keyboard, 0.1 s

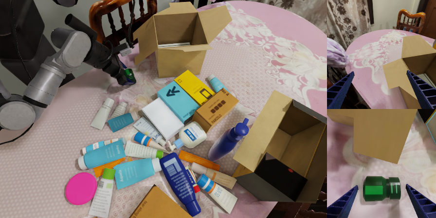R -148 641 494, 51 82 25, 42 1 -91, 92. L 8 384 826, 96 27 -9, -8 -2 -100, 103. Camera 682, 1 89 45, 100 -1 0

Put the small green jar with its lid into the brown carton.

R> f3 w1 x5
